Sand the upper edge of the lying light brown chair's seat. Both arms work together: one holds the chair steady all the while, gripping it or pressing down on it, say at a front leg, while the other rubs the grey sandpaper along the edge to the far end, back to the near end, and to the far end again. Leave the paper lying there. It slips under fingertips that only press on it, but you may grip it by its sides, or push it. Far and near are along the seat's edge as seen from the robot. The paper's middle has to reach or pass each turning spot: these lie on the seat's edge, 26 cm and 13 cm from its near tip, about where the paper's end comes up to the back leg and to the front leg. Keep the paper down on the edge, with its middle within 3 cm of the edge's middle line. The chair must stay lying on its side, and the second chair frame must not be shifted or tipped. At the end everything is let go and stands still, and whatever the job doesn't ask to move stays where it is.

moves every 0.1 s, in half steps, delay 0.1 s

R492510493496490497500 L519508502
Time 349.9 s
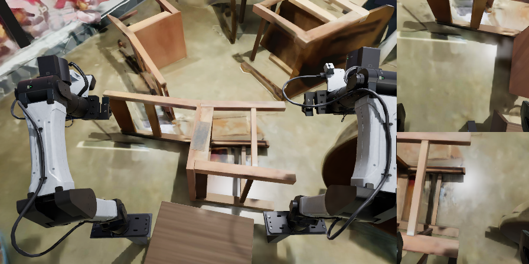C557 R590641363501588548600498501098 L412644363499589546600500503098

R485522483493480494500 L539514504500504500500
R474542468489464490500 L570528509500506500500
R463550455487450486500 L591532510503506501500
R453554447489436485500 L602542509502504499494
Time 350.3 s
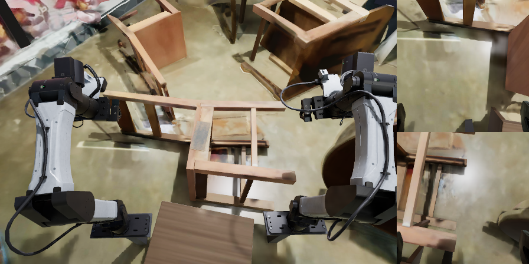C557 R588647361499591542599496511098 L421648364502590544600500497098

R451560448486430484500 L603550511502502499494
R450566451486426484500 L599556513500500500494
R452570454484424485500 L599562513500500500500
R455572457486424484495 L597568518500500500495
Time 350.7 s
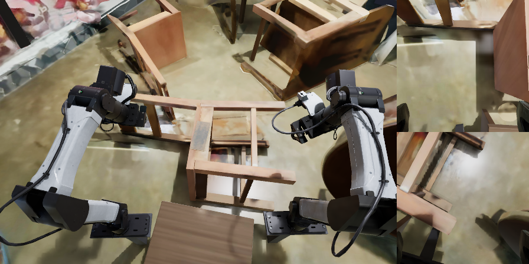C557 R582659352494595529590492543098 L441657366506590544599499488091

R459572460488424484495 L596578521496500502500
R462574462488424484500 L594582522496500502500
R468574464488426484500 L593582524497502504500
R473578466487426482500 L593582524497502504494
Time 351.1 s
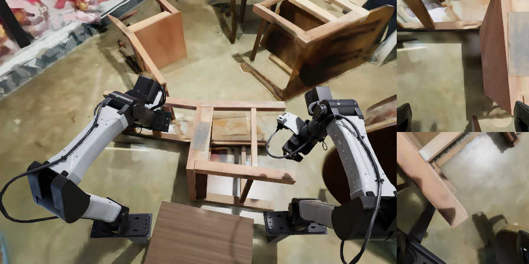C557 R574673344491598515566495575094 L459669370509590543598499482087

R476580467487426482500 L592582525497504504494
R480576472487432482500 L585578526497504504495
R484572476486436484500 L578574525499504503500
R490566485490450487495 L569562525
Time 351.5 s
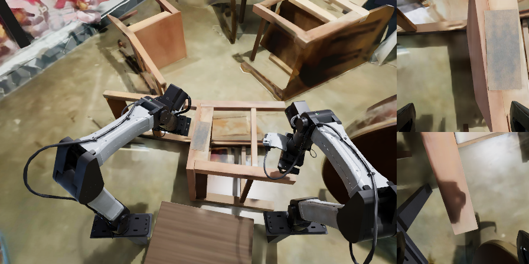C557 R570687339496600503534499594094 L475683374510591541597500477080

R492560488493464490495 L560550525501502502500
R496546491497478495500 L549534523
R497536493498488496500 L546518527
R498526496499494498500 L541498530509498496500
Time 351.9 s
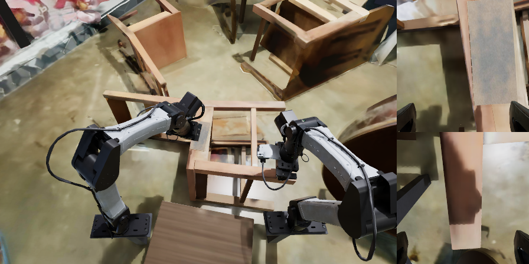C557 R569696337499600498517502598090 L483694376508593537597501475079

R497518499 L533488528508498494500
R497510499 L524484522509496496500
R498506501 L520482519507498497500
R498504501 L517484518507498497500
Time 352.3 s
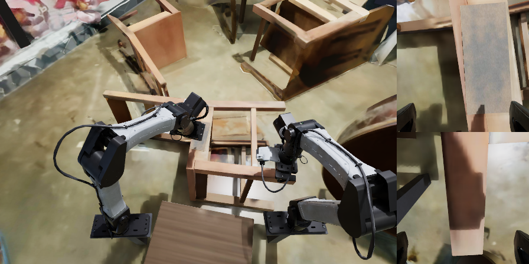C557 R569699336500600498517502599090 L486696377509592537597501475079

R498504501 L517484518507498497500
R498504501 L517486516507498497500
R498504501 L517484516507500497500
R498504501 L517484516507500497500
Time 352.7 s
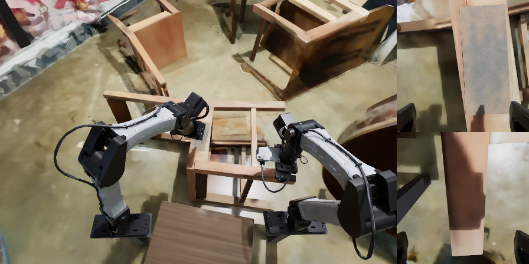C557 R569699336500600498516502599090 L486696377509592538597501476079

L517484516507500497500
L517484516507500497500
L517484516507500497500
L517484516507500497500
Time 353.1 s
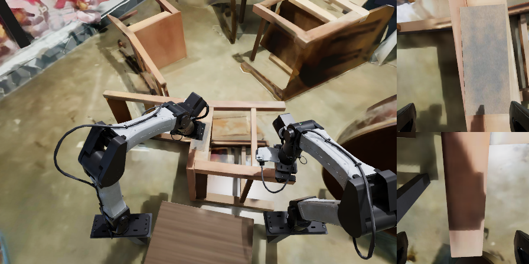C557 R569699336500600498515502599090 L486696377509592538597501476079

L512488512505500497500
L506494508
L502498504
L502498504
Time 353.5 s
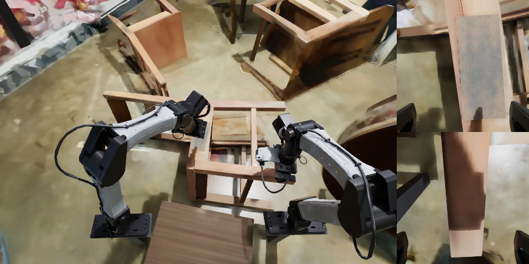C557 R569699336500600498515502599090 L488694379510591540597500476079

L502498504
L502498504
L502498504
L502498504
L502498504
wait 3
R499514503 L509520509500498500500
R498530505 L518538516500496500500
R499548503499498498500 L524562522498494501500
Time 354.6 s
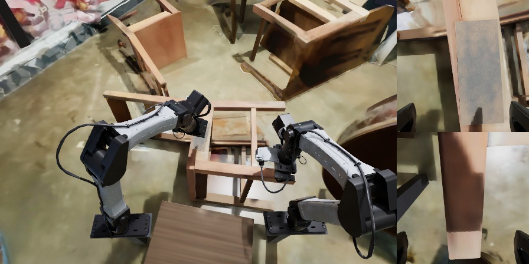C557 R569700337500600499515501599090 L488694380510591541597500476079

R501558502 L527572520499494503500
R502560499 L525568519499494503500
R504556498 L521560517498494501500
R503546496497500499490 L516546515
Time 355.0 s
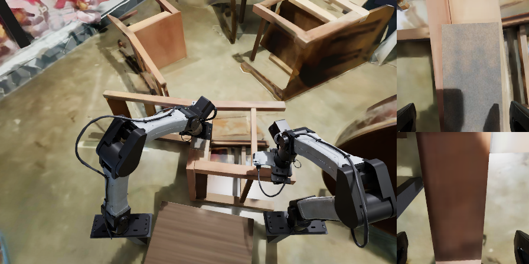C557 R568711338500600499514501599090 L494707385509591541598500479079

R502536495497500499490 L511536510
R503520496497500499479 L506528504
R501508497498500501483 L503524501499500503500
R501500502500500500473 L498520496
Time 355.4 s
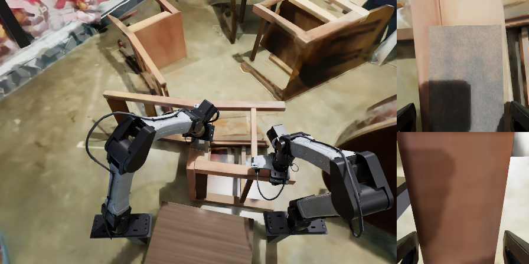C557 R568716338500600498514502599068 L496713387508591541598500480079

R501500502500500500480 L497518495495500504500
R503500501500500500460 L497518495495500504484
R500498500500500500460 L497518495495500504484
R501498502500500500460 L492518493495500504460
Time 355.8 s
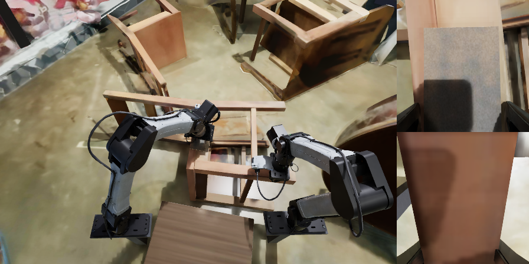C557 R568717338500600498514502599043 L497714387509591541598500480071

R501498502500500500460 L489516492495500504467
R501498502500500500460 L490514494497498504460
L490512494497498504460
L491504495499500503460
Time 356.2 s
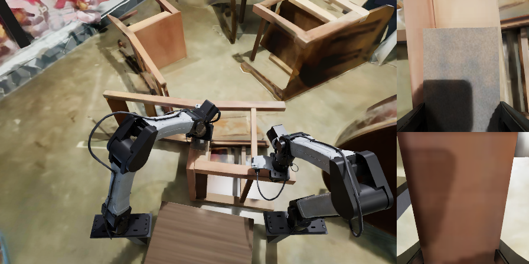C557 R568717338500600498514502599043 L497714387509591541598500480061

L495496498500500500490
L495496498
L495498498
L495498498
L495498498
L495498498
L495498498
L495498498
L495498498
L496498497
L496498497
L498498496
L496498497
L496498497
L494496512511500499490
L491494528523498498490
L490500549523496502490
L489504565518494505490
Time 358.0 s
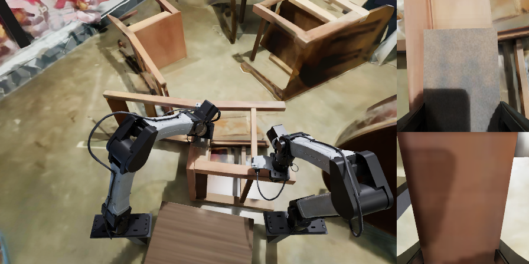C557 R568717338500600498514502599043 L499712391512586549598498480061

L488512577512492507490
L493518583510492506490
L496516581509494505490
L498516580509494505490
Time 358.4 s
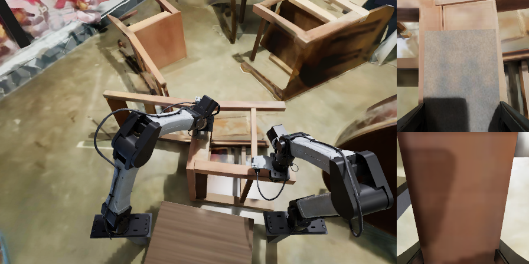C557 R568717338500600498514502599043 L498712400510583555599499484061

L501516581508496503490
L504514582508498503490
L503518567505500502490
L502520550504500503490
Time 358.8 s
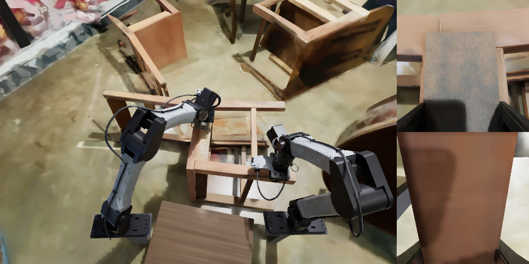C557 R568717338500600498514502599043 L500713415509579560599499487061

L498520505495500503490
L495520471487500502490
L491518444483498501490
L485516421481498502490
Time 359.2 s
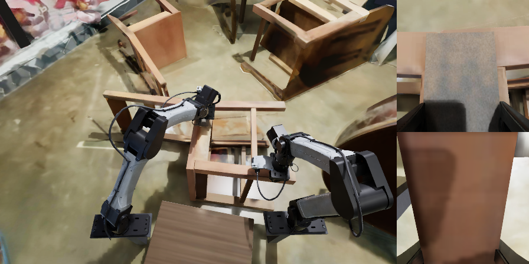C557 R568717338500600498514502599043 L500713418508579561599499488061

L484514406479498503490
L491510400480500500490
L492510400480502500490
L491508400480502500490
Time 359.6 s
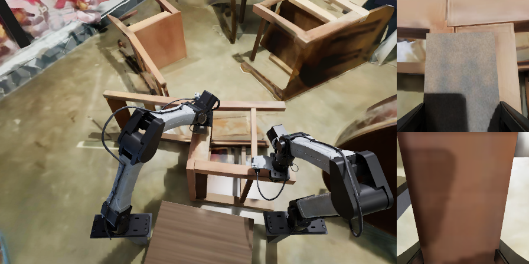C557 R568717338500600498514502599043 L497714406506583555599500490061

L491510400478502501490
L490510399478502501490
L490510399478502500490
L489508397478502500490
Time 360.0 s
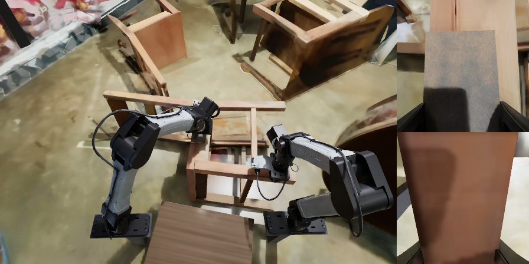C557 R568717338500600498514502599043 L495713394504587550599501490061

L489506397478502500490
L490506399478502500490
L491506402478502500490
L492506404479502499490
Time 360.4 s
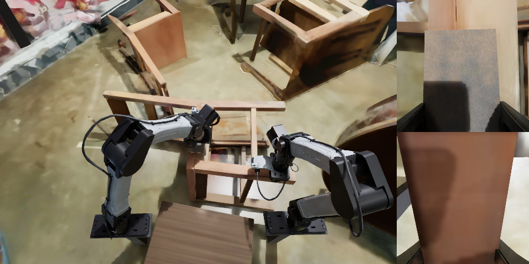C557 R568717338500600498514502599043 L494712381504590543599501489061

L495514425486502498490
L499518443490502498490
L499504478508502498490
L499486503522504499490
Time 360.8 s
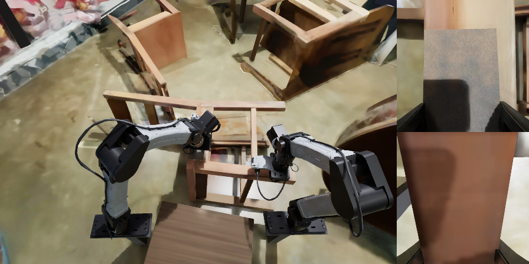C557 R568717338500600498514502599043 L493712374504591541599500489061

L505492533521506501490
L505498562518504505490
L504506573512504506490
L503512581507502506490
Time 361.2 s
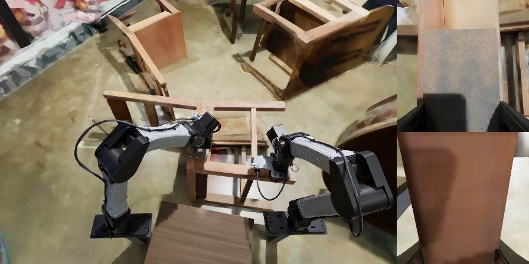C557 R568717338500600498514502599043 L496711379508586550599498487061

L503512581507502506490
L508506582508504503490
L511506583510504502490
L508508582510504502490
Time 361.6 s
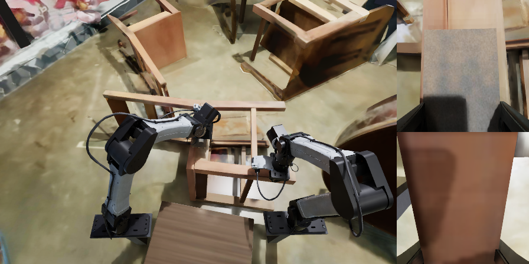C557 R568717338500600498514502599043 L497712392507584554599499488061

L509512580508504503490
L507514581508504503490
L507516581506504504490
L505518582506502504490
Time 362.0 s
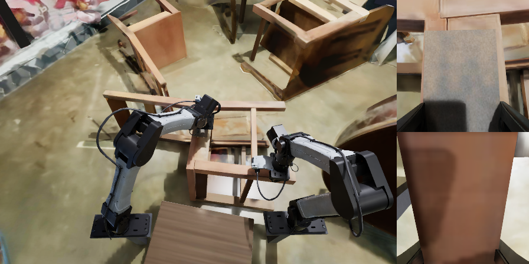C557 R568717338500600498514502599043 L499712405508580559599499487061

L505520566
L503522549504502503490
L504520522
L503518507498500501490
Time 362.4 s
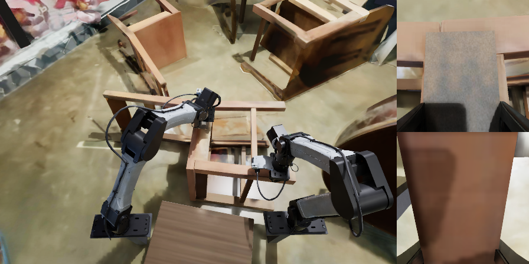C557 R568717338500600498514502599043 L500712415508578562599500487061

L502520504
L502518504
L502518504
L502518504
L502518504
L502518504
L500518500
